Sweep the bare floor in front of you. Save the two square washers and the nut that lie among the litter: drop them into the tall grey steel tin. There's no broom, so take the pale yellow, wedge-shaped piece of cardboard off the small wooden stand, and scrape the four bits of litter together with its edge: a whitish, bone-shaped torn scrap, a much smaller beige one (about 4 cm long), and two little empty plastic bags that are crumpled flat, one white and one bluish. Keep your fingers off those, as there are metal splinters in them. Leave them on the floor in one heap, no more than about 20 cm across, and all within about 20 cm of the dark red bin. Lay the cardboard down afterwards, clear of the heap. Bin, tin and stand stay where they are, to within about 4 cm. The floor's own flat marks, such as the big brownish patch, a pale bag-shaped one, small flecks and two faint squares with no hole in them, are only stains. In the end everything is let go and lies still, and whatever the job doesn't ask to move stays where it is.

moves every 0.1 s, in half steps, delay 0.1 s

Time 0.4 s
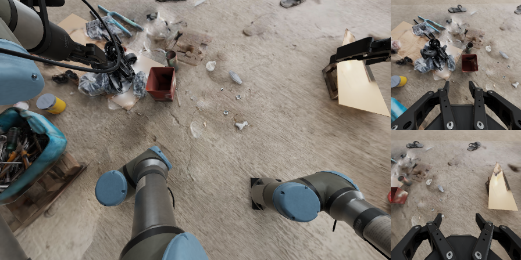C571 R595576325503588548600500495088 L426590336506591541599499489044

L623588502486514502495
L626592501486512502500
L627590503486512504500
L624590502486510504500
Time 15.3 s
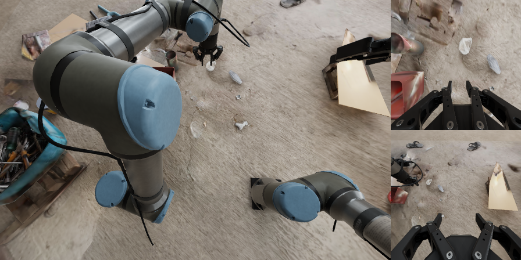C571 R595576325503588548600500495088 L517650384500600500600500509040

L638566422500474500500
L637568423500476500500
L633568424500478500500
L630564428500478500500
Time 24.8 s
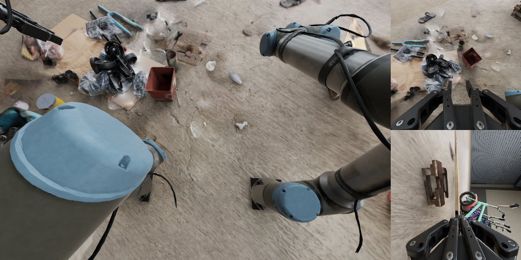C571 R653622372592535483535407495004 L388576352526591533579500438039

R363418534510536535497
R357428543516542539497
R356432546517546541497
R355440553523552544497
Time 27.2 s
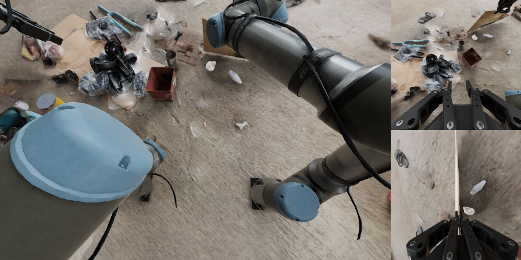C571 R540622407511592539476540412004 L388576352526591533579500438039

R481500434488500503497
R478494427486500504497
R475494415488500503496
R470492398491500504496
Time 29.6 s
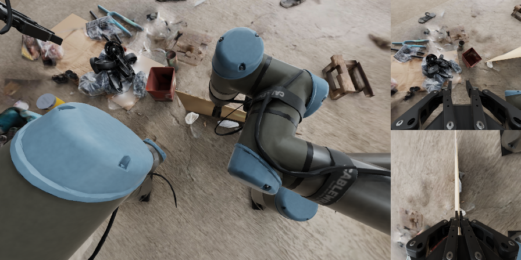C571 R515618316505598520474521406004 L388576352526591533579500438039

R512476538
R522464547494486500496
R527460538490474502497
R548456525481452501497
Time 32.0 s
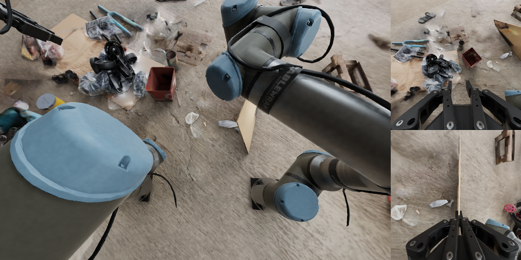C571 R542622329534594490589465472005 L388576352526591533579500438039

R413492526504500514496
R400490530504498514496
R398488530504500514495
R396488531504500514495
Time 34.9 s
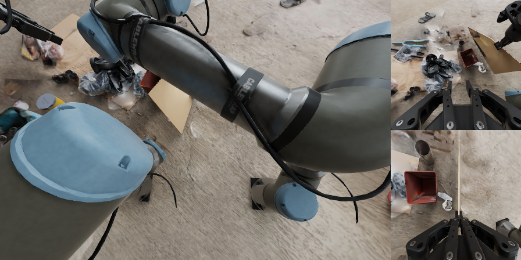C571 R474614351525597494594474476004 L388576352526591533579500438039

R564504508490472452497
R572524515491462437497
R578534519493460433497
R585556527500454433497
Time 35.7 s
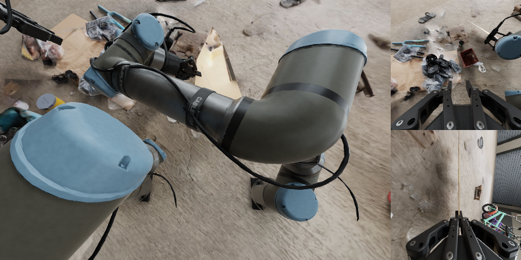C571 R503632359580555525553417516004 L388576352526591533579500438039

R598598546517432463497
R596598546520430470497
R595598545520428474497
R576584535516440482497
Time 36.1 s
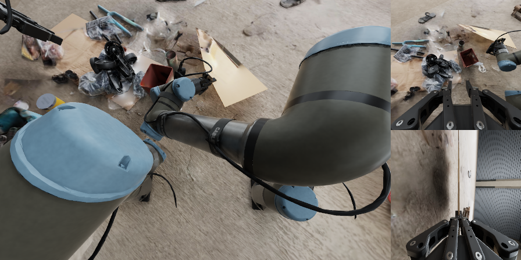C571 R523653368566532568523405522004 L388576352526591533579500438039

R559572527512452486497
R533556516508474494497
R517548508503488497497
R503530503
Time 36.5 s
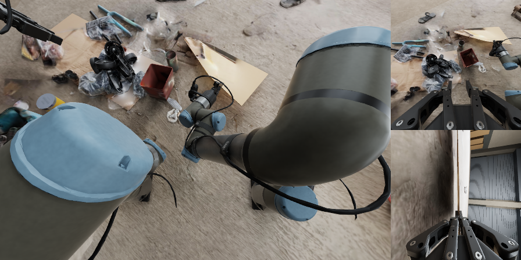C571 R528663371555526579516403521004 L388576352526591533579500438039

R503518501
R503508501
hold
hold
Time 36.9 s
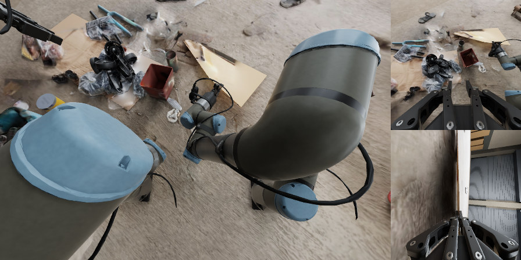C571 R529665371555526579515404521004 L388576352526591533579500438039

hold
hold
R500500500502500499540
R499500498502500499540
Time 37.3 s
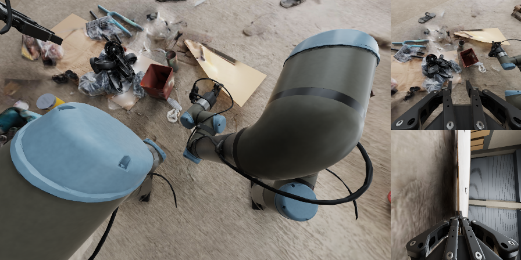C571 R529665371555526579515403521010 L388576352526591533579500438039

R497498499500500500540
R497498497500500500540
R497498497500500500540
R497498497501500502537
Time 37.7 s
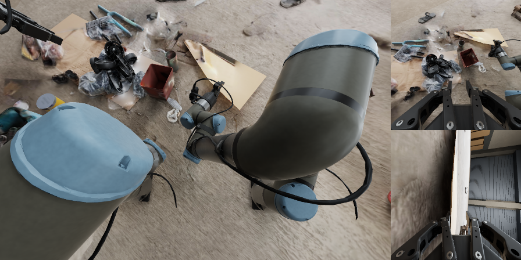C571 R529666371556526579514403521062 L388576352526591533579500438039

R494498496500500500524
R493498494501500502511
R480498474
R466496456
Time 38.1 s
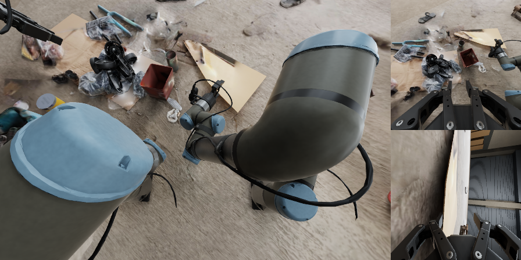C571 R527666368556526579515403521080 L388576352526591533579500438039

R453480435
R449462430
R455418441
R465388454
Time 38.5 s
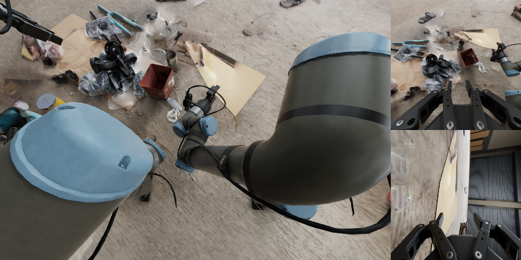C571 R519660357556526579514403521080 L388576352526591533579500438039

R477390471
R482414477
R491456489
R496480495
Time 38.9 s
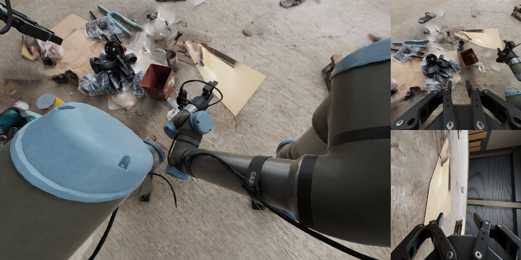C571 R516643353555526579515403521080 L388576352526591533579500438039

hold
hold
hold
hold
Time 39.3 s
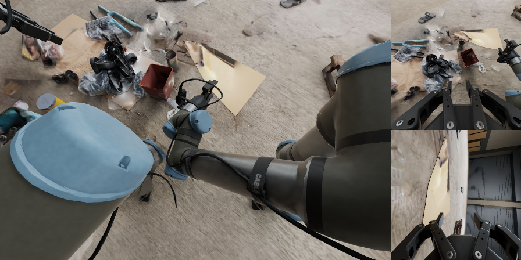C571 R516643353555526579515403521080 L388576352526591533579500438039

hold
hold
hold
hold
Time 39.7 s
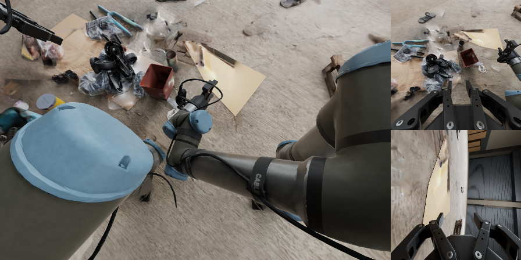C571 R516643353555526579515403521080 L388576352526591533579500438039

hold
hold
hold
hold
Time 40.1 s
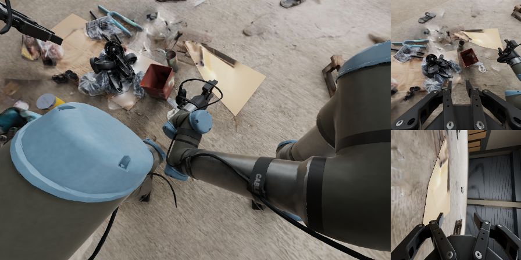C571 R516643353555526579515403521080 L388576352526591533579500438039

done
